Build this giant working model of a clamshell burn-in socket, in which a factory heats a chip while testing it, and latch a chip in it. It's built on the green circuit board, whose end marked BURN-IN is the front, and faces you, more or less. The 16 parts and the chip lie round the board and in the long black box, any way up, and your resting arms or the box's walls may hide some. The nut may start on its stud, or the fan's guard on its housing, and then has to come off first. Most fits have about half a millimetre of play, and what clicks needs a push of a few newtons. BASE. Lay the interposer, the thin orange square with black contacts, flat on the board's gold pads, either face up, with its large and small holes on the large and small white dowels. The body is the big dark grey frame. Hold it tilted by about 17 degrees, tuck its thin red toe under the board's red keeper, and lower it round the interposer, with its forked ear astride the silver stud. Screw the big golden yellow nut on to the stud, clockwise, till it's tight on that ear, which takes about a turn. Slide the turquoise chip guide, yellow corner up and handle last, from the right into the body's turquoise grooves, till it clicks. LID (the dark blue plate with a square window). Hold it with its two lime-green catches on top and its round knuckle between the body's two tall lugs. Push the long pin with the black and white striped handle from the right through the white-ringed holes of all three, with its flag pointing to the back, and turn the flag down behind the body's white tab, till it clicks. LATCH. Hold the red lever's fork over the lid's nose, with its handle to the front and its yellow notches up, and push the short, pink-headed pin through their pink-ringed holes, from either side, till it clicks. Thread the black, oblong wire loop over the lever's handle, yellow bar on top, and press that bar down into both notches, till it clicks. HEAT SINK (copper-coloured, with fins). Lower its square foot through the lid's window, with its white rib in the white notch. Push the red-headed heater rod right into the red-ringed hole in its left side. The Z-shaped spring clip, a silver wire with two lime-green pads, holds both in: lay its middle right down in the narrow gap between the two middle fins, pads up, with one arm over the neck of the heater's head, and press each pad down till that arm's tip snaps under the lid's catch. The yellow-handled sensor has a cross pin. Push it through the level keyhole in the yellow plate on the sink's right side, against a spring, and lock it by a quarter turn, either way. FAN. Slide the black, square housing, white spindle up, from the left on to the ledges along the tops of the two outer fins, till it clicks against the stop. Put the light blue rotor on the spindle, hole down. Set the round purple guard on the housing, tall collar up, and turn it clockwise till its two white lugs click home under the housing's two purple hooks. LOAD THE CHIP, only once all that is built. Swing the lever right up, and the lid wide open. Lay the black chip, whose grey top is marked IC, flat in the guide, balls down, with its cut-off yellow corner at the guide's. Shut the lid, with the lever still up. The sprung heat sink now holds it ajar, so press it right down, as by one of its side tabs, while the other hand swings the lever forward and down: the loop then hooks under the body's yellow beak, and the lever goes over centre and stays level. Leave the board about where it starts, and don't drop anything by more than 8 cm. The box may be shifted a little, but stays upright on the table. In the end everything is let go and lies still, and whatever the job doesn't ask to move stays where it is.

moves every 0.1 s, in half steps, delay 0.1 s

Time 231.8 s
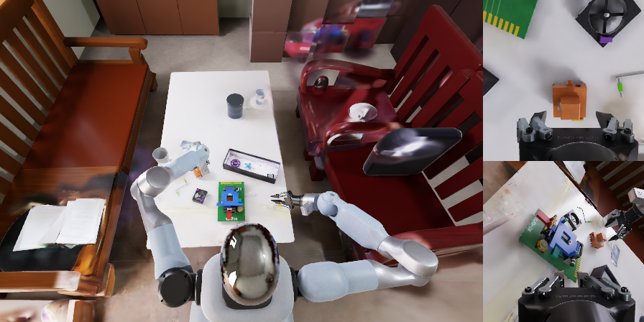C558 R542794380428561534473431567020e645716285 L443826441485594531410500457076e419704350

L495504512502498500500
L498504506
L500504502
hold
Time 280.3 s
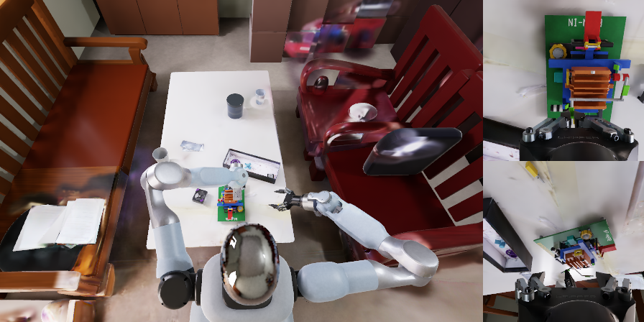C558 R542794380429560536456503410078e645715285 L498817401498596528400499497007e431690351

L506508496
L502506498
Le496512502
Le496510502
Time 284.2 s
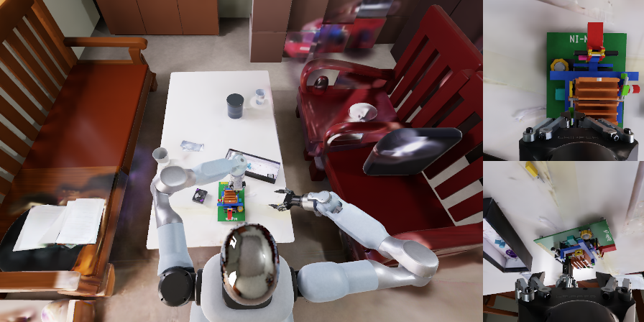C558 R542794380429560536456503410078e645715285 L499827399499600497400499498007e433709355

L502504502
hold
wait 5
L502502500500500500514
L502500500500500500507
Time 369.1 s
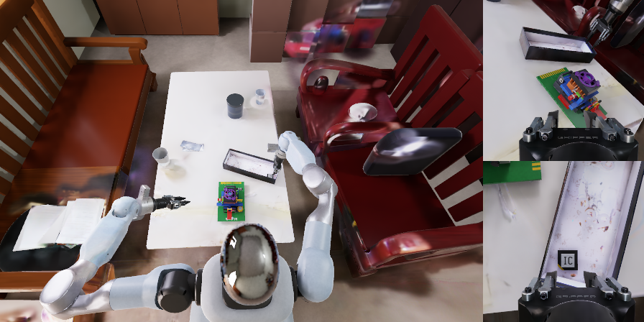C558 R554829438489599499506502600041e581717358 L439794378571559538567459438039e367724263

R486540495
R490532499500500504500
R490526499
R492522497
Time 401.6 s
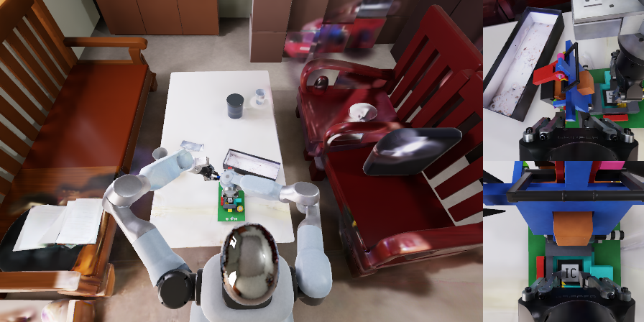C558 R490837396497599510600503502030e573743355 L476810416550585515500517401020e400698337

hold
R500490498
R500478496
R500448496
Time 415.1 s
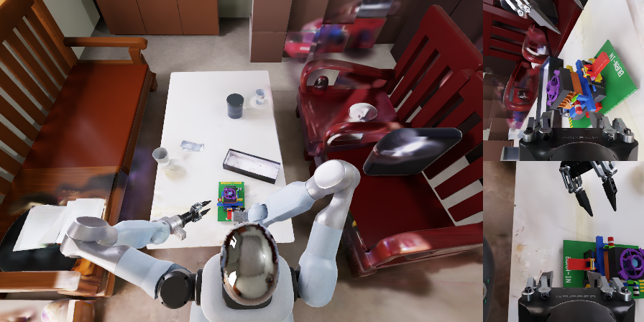C558 R495807358466590527498471596054e582673346 L466813378569540560487589457055e374707305

hold
hold
hold
hold
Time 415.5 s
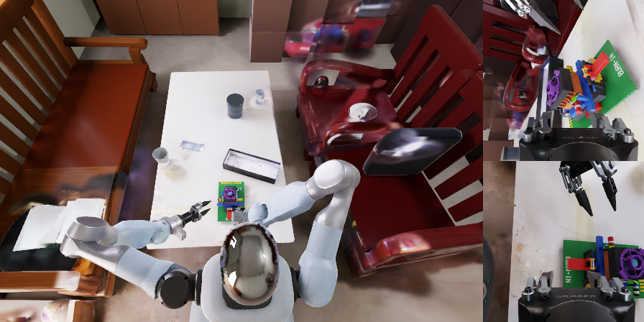C558 R495807358466590527498471596054e582673346 L466813378569540560487589457055e374707305

hold
hold
hold
hold
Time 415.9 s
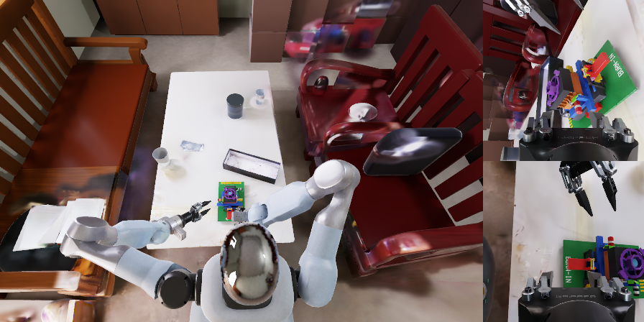C558 R495807358466590527498471596054e581672346 L467813378569540560486589457055e374707305

hold
hold
hold
hold
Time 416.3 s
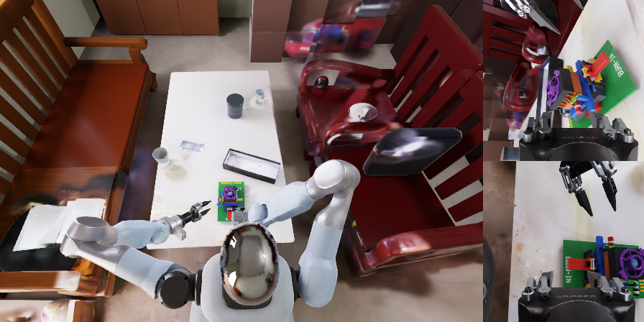C558 R495807358466590527498471596054e581672346 L467813378569540560486589457055e374707305

done
